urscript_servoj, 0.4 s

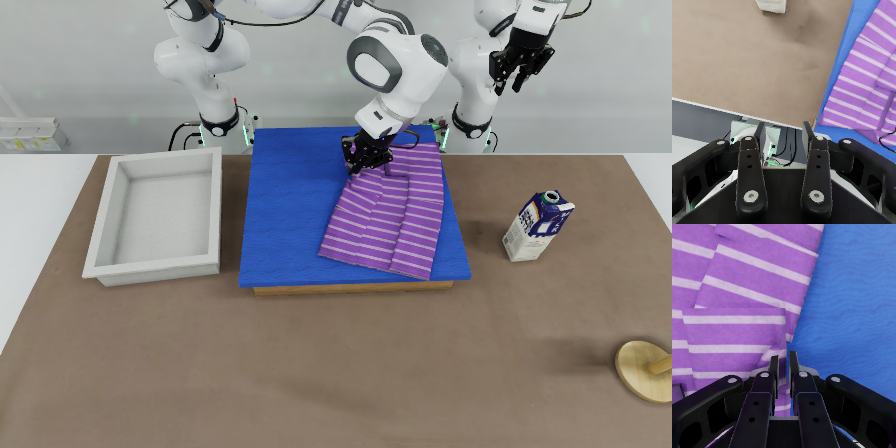R joints 18 20 41 -96 -24 90 65, 367 6 152, 0 -38 -92, 1 -92 38, 12. L joints -3 -50 -8 -136 -7 87 -20, 274 345 319, 0 -1 -100, 25 -97 0, 42. Camera 1051 -45 882, -58 1 -81, 0 100 1
servoj([0.3090, 0.3521, 0.7220, -1.6774, -0.4144, 1.5752, 1.1347]) # right
rq_move(221) # right
servoj([-0.0475, -0.8763, -0.1450, -2.3750, -0.1144, 1.5113, -0.3440]) # left
rq_move(133) # left

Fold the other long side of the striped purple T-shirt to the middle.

servoj([0.3673, 0.4288, 0.7088, -1.5872, -0.4630, 1.4855, 1.1653]) # right
rq_move(255) # right
rq_move(134) # left
